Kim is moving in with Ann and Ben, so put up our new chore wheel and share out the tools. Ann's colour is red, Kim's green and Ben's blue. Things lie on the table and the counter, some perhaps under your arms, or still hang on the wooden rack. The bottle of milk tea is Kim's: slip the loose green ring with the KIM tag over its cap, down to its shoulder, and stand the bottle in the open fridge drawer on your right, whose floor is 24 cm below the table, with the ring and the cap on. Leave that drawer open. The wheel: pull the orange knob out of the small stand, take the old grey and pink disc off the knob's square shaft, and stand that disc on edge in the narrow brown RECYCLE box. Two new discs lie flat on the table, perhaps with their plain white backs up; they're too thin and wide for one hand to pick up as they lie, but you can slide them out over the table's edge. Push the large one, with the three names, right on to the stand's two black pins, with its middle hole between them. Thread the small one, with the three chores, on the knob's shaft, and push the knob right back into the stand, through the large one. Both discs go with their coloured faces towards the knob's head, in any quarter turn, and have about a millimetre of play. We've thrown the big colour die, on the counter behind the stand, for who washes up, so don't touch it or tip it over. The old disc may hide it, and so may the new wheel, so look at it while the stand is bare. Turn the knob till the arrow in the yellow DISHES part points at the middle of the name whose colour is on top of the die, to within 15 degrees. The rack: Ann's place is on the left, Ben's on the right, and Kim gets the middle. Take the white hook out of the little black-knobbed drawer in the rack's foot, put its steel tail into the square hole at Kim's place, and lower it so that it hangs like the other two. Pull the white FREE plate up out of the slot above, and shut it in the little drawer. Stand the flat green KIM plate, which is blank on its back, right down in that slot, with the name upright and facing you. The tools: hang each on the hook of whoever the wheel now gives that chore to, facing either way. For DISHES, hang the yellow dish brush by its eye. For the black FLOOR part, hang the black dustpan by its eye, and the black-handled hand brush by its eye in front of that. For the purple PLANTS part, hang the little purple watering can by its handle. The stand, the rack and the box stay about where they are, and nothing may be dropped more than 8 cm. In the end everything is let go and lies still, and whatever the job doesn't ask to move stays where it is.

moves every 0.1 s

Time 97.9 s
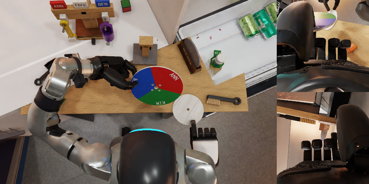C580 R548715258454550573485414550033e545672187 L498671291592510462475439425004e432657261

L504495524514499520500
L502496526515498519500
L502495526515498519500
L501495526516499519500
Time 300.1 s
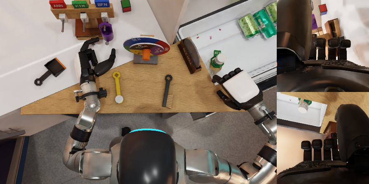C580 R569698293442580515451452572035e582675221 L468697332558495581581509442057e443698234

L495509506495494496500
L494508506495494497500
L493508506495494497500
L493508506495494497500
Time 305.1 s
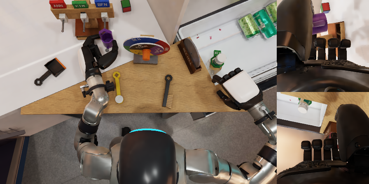C580 R569698293442580515451452572035e582675221 L471691335550499587587499450041e451701245

L501497477
L500497485
L501497493
L485498496499500499490
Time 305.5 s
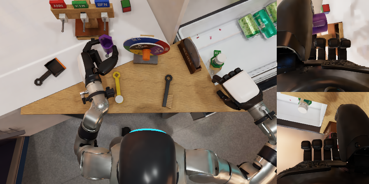C580 R569698293442580515451452572035e582675221 L471690330550498587587499450041e450702241

L470499494497499498490
L466498494497499498490
L464496495498498498490
L461497497
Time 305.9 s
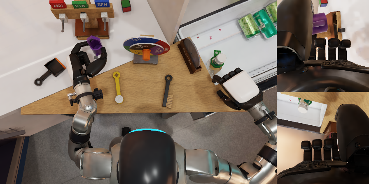C580 R569698293442580515451452572035e582675221 L460690328549501587587496451041e446700238

L462498498e480488484
L462498500501498499490e480487484
L465496502503499499490
L466496503503499499490
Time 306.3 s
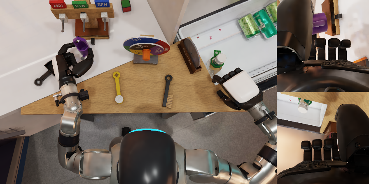C580 R569698293442580515451452572035e582675221 L449691328549501587587495451041e440696233

L473495503503498500490
L475495504503497502490
L478496504503498502490
L478498504503498503490
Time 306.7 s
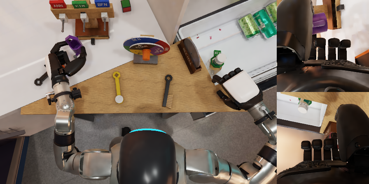C580 R569698293442580515451452572035e582675221 L443691330550499587587496450041e438694232

L480497503503498503490
L483497503502498503490
L485497502502499502490
L484497502502499502490
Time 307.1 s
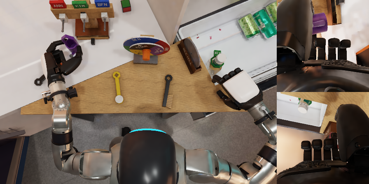C580 R569698293442580515451452572035e582675221 L439691331550498587587498450041e438694232

L484495502503499502490
L485495502502498502490
L489495501502498502490
L491494500502498502490
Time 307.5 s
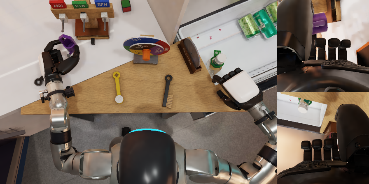C580 R569698293442580515451452572035e582675221 L437692331550498587587499450041e437693232

L493493500502498502490
L494494499
L493495499
L494495499
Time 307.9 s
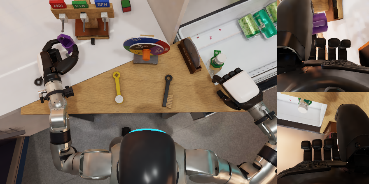C580 R569698293442580515451452572035e582675221 L436690331549498587587500451041e437693232

L496498500
L498499500
hold
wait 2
L501499504500501500490
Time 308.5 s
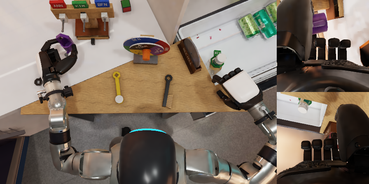C580 R569698293442580515451452572035e582675221 L435690331549497587587501451041e437693232

L502499509501502500490
L502500508
L503502504
L503501506
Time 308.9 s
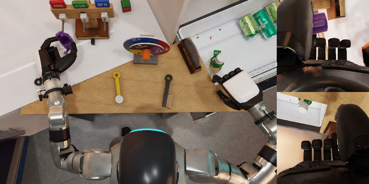C580 R569698293442580515451452572035e582675221 L435690333549497587587501451041e437693234

L502499510
L502500512
L502501511
L503501509
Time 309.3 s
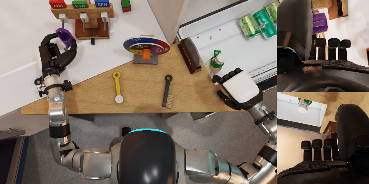C580 R569698293442580515451452572035e582675221 L435690337549497587587501451041e437693237

L503501509
L503500509
L502500510
L503500507
